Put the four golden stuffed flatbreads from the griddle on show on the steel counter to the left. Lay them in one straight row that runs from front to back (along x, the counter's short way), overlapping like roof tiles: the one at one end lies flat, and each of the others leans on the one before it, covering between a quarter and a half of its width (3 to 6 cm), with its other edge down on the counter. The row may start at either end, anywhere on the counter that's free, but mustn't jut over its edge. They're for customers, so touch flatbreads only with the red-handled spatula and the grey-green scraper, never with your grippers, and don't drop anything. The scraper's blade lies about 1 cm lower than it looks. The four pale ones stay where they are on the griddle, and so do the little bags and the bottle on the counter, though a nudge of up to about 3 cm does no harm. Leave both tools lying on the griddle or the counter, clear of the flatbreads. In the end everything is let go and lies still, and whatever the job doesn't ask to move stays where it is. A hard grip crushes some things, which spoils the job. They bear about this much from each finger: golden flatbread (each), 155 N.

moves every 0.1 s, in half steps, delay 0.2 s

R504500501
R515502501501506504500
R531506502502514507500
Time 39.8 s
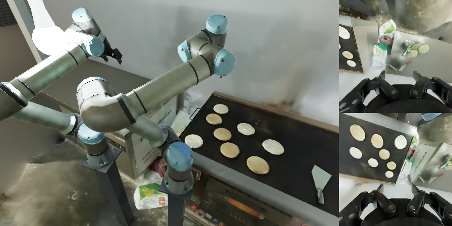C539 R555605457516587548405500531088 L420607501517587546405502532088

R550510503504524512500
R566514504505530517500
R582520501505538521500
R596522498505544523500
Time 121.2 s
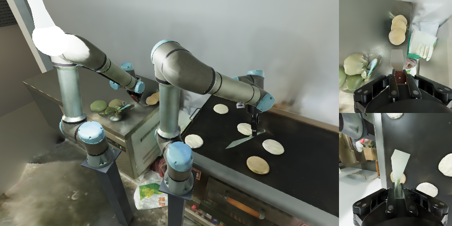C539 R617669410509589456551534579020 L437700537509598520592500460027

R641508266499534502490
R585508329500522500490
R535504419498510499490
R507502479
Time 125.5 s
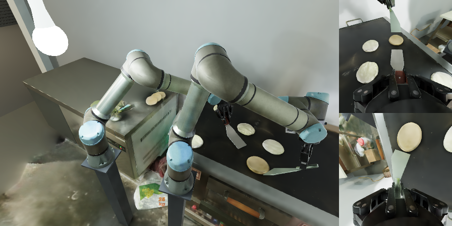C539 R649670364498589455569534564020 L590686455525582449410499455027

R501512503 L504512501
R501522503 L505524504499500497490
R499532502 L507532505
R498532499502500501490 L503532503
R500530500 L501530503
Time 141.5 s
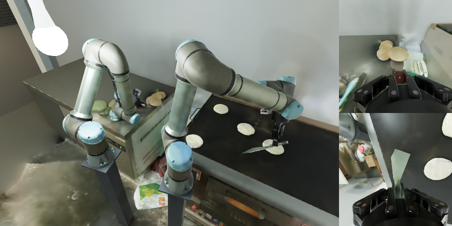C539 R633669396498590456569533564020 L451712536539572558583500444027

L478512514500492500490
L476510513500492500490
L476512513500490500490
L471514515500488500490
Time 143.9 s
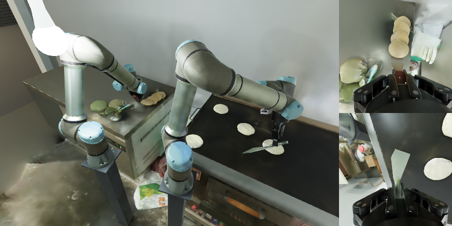C539 R633669396498590456569533564020 L438708546509597521592500461027

L497502490
L497500490
L497502490
L498500493
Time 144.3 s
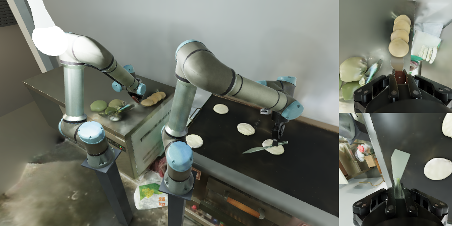C539 R633669396498590456569533564020 L437708545509597521592500461027

L498500493
L498500495
L498500495
L498500495
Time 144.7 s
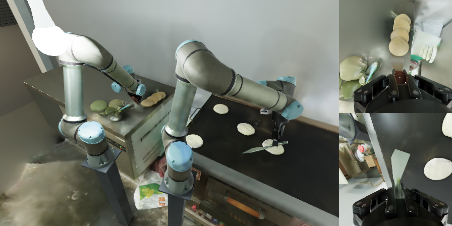C539 R633669396498590456569533564020 L436708543509597521592500461027

L498500495
L498500495
L499500496
L499500496497502501490
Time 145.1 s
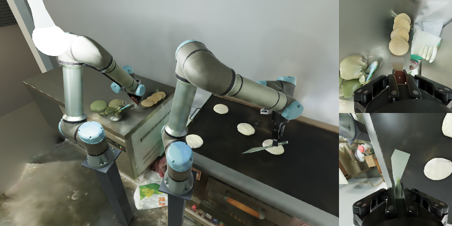C539 R633669396498590456569533564020 L436708542509597521592500461027

L499500496
L499500496
L498500495
L498502495
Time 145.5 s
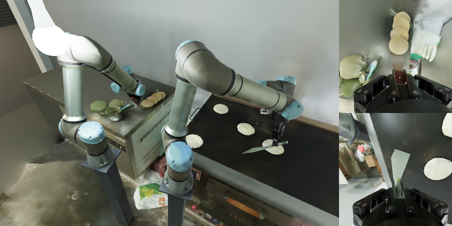C539 R633669396498590456569533564020 L436708541509598520592500460027

L498500495
hold
hold
hold
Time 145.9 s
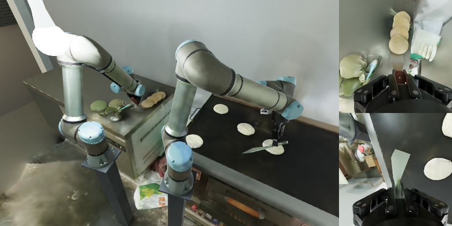C539 R633669396498590456569533564020 L435708541509598520592500460027

hold
L495500490
L491500478
L487500470
L489500471
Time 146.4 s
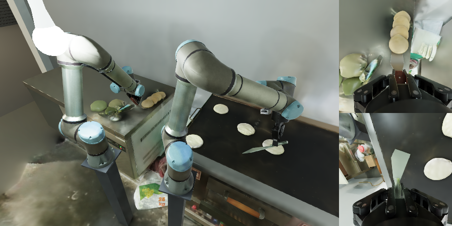C539 R633669396498590456569533564020 L434709539509598519592500460027

L489500471
L489500471
L492500480
L480466459
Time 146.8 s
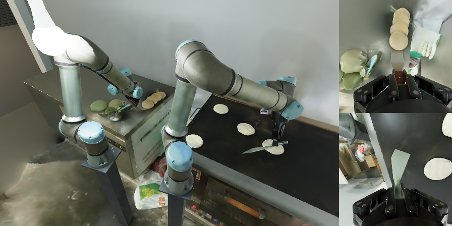C539 R633669396498590456569533564020 L432709534509598520592500460027

L471434433
L476442443
L491478478
hold
